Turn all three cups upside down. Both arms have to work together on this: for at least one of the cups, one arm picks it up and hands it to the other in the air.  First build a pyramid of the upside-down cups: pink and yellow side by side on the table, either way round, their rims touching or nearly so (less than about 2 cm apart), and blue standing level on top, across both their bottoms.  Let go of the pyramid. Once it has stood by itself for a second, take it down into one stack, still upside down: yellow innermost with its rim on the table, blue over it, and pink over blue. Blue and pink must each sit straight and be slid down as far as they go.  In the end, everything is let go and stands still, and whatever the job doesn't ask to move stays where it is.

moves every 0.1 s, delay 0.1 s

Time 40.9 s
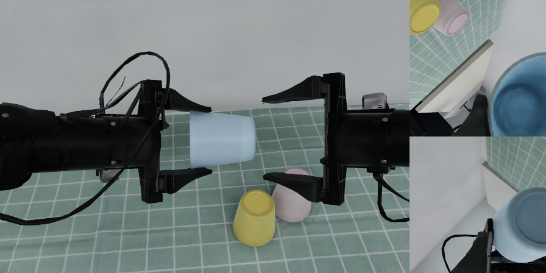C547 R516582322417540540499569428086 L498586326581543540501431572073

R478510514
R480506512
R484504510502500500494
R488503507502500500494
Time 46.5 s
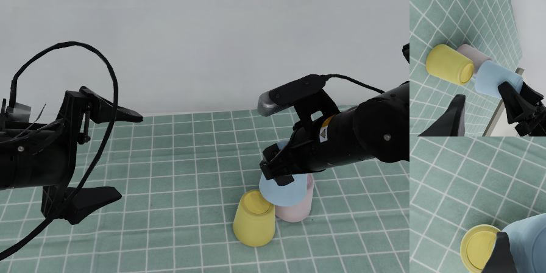C547 R526605333472584547587501550060 L473583319565557549533420549100

R500498502
hold
hold
hold
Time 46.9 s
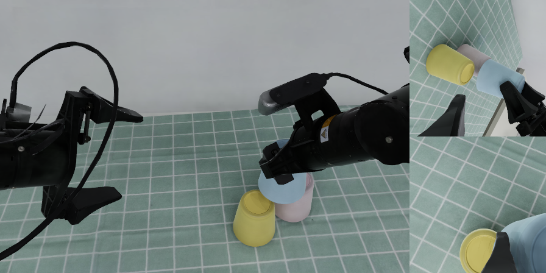C547 R526604334471582549587501550060 L473583319565557549533420549100

hold
R499506501501501501500
R499512501
R499515501
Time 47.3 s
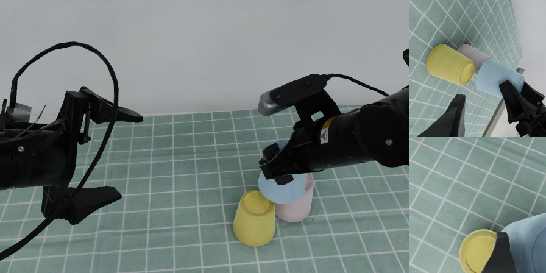C547 R526605334471582550587501549060 L473583319565557549533420549100

R499515501
R499514501
R499513501
R499510500499500500527
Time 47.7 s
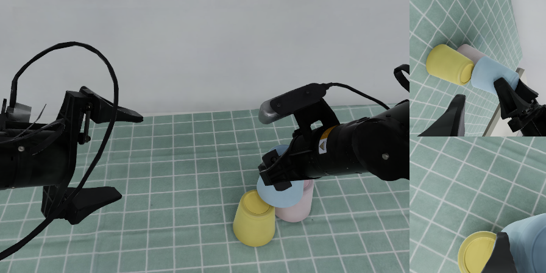C547 R526608334471581551587501549060 L473583319565557549533420549100

R499507500499500500527
R499506500499500500516
R500506499
R500506499
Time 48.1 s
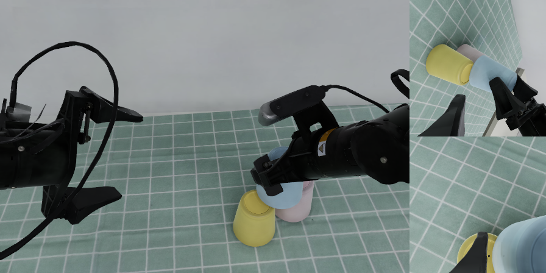C547 R526608334470580552587501549086 L473583319565557549533420549100

R500505499
R500504500
R504490492
R509476484
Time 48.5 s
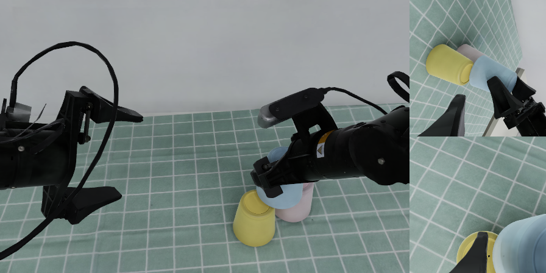C547 R526609334471581551587501549086 L473583319565557549533420549100

R513464476
R515458472
R511470480
R505482490
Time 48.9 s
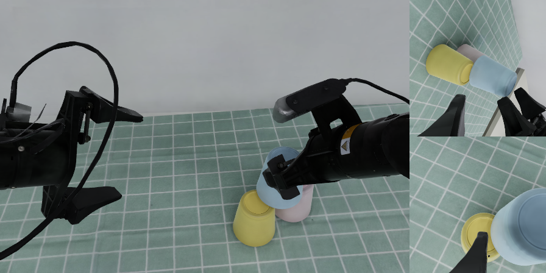C547 R530600327471581550587501549086 L473583319565557549533420549100

R502490497
R500492499
R500491500
R500491500
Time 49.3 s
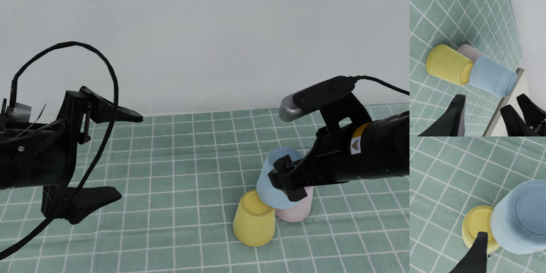C547 R531599326471582550587501549086 L473583319565557549533420549100

R500493500
R500496500
hold
hold
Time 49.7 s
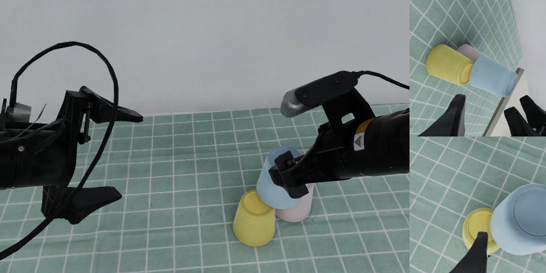C547 R531597326471581550587501549086 L473583319565557549533420549100

hold
hold
hold
hold
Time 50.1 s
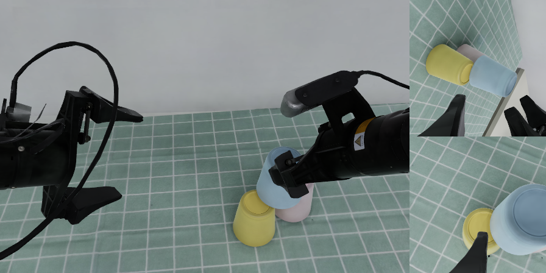C547 R531597326471581550587501549086 L473583319565557549533420549100

hold
hold
hold
hold
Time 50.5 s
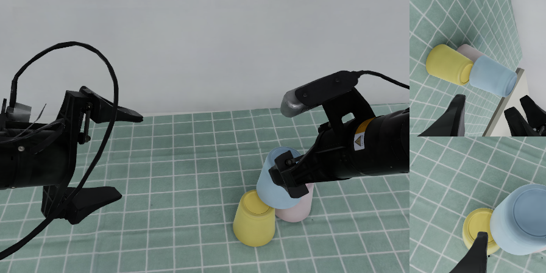C547 R531597326471581550587501549086 L473583319565557549533420549100

hold
R497509507499500499500
R494518514498500499500
R492527519
R490531521498500498500
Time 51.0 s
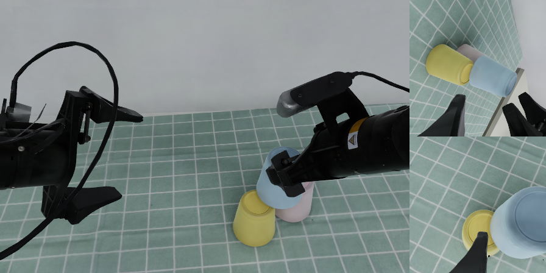C547 R530599328471582549587501549086 L473583319565557549533420549100

R491527518
R493522515
R495514511501500500494
R497509508501500500494
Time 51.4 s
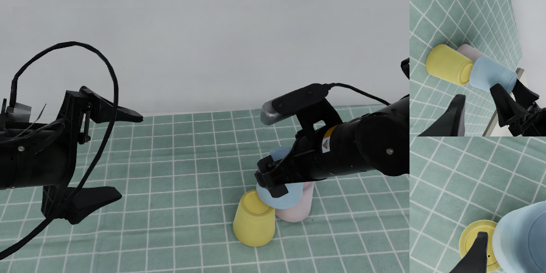C547 R527607332472584548587501549085 L473583319565557549533420549100

R498506506501500500489
R499505504500500500489
R500505503500500500489
R500504503500500500489
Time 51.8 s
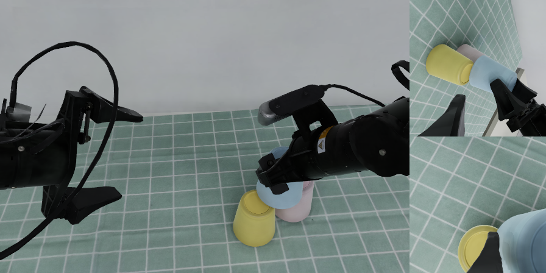C547 R527608333472583548587501549070 L473583319565557549533420549100

R499504503500500500489
R499504502500500500489
R500503502500500500489
R500503501500500500494
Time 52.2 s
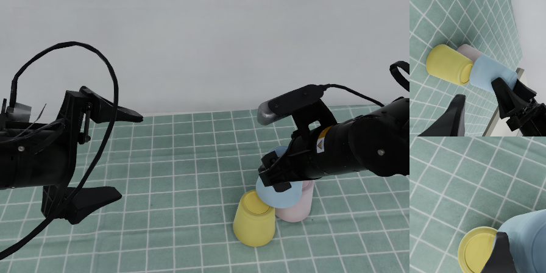C547 R526609334472583548587501549061 L473583319565557549533420549100

R500503500500500499494
R499493499499499499494
R497483497499498499505
R490482492499497500500
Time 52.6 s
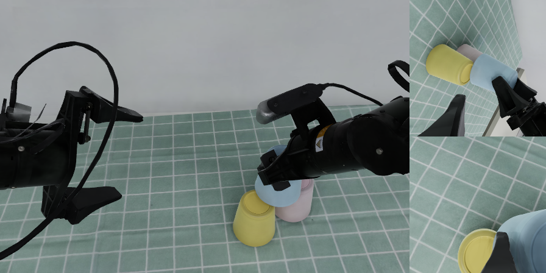C547 R526608334472583548587501549060 L473583319565557549533420549100

R485484489500496500500
R483486487501496500500
R485487489501496500500
R490488492
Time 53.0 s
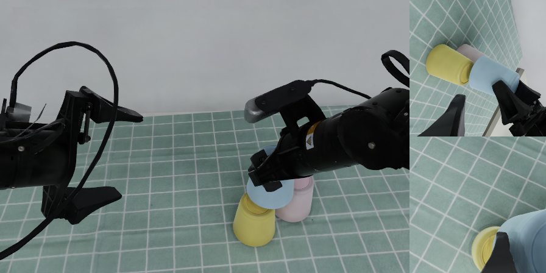C547 R521606332470584546585501553060 L473583319565557549533420549100

R493491494502498500500
R495494494501498500500
R495496494501497500500
R495497495502496500500
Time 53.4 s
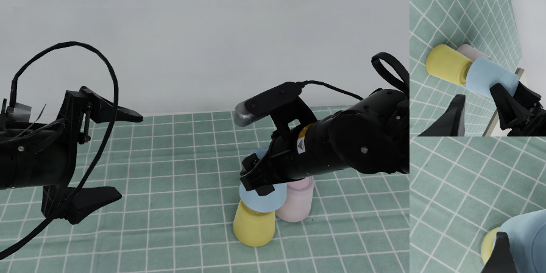C547 R519605330469584545584501555060 L473583319565557549533420549100

R494499494502496501500
R494499495501497501500
R496498495
R498497496
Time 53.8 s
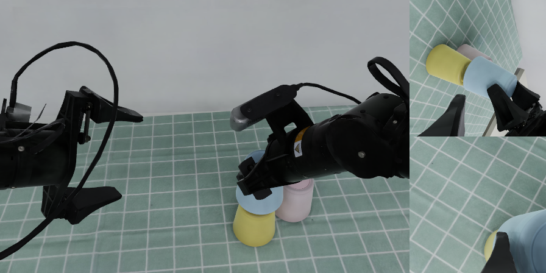C547 R517605329468584545582501557060 L473583319565557549533420549100

R499497497
R499497497
R499497497
R500498498
R501498498
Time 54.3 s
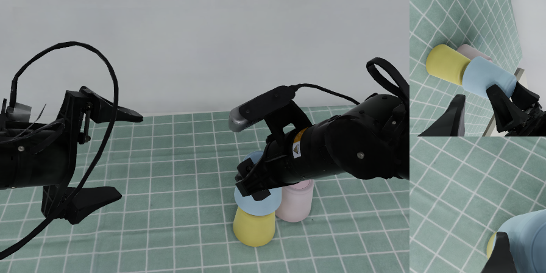C547 R517605329468584544582501558060 L473583319565557549533420549100

R501498499
hold
hold
hold
